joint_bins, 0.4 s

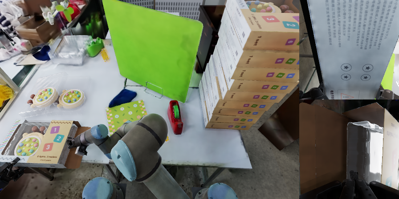R joints 143 -41 95 -188 -62 65, 266 532 34, -1 77 -64, 0 64 77, 0. L joints 174 -34 77 -45 -157 269, 164 770 41, 88 -48 0, 0 0 100, 77. Camera -131 14 997, 62 5 -78, 5 -100 -2

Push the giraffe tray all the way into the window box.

129 129 126 129 127 129 0 128 128 128 128 128 128 107
